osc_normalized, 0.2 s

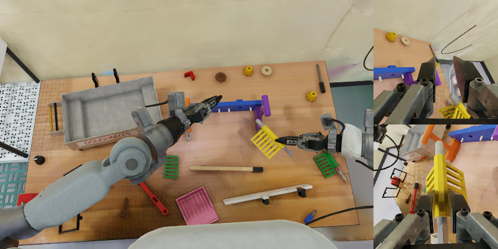R 359 -260 183, 27 86 -44, 45 -51 -73, 16. L 466 -79 260, 61 -76 -23, -36 -52 77, 20. Camera 101 26 965, 38 -2 -92, -6 -100 0

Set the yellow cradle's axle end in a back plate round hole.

[0.028, 0.053, 0.026, 0.334, -0.003, -0.205, 1.00, -0.141, -0.036, -0.125, -0.190, 0.077, 0.231, 0.61]
